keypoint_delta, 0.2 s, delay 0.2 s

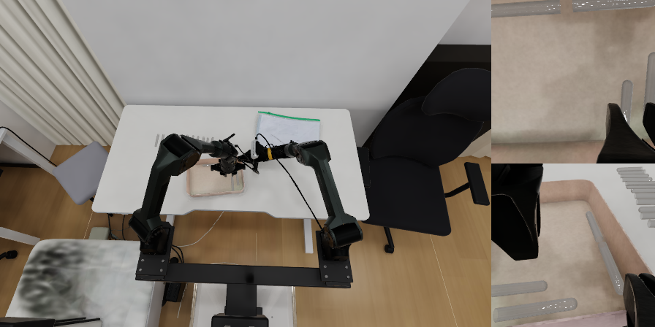R -35 1052 580, -94 35 2, 3 1 100, 4. L -87 1038 496, -4 100 5, 100 4 5, 20. Camera 1106, -1 88 47, 100 1 0

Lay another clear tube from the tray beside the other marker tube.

R501505498502506504502506495 L513512476498499504507500505
